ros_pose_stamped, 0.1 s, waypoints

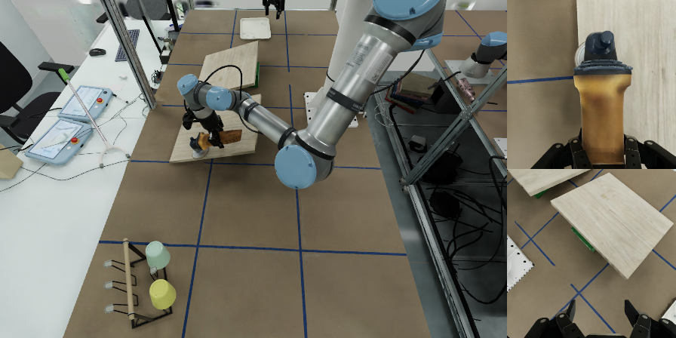R 320 -423 294, 5 17 -98, 69 -72 -9, 83. L 542 378 143, -29 1 -96, -7 -100 1, 55. Camera 374 1121 1000, 3 -57 -82, -100 -3 -1
right_pose: {position: {x: 0.3201, y: -0.4234, z: 0.2935}, orientation: {x: -0.925, y: -0.370, z: -0.052, w: 0.069}}
right_gripper: {position: 0.0832}
left_pose: {position: {x: 0.5416, y: 0.3784, z: 0.1429}, orientation: {x: 0.989, y: -0.034, z: -0.145, w: 0.000}}
left_gripper: {position: 0.0546}

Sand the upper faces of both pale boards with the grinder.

right_pose: {position: {x: 0.3199, y: -0.4232, z: 0.2937}, orientation: {x: -0.925, y: -0.371, z: -0.053, w: 0.069}}
right_gripper: {position: 0.0840}
left_pose: {position: {x: 0.5427, y: 0.3774, z: 0.1435}, orientation: {x: 0.989, y: -0.034, z: -0.145, w: 0.000}}
left_gripper: {position: 0.0148}
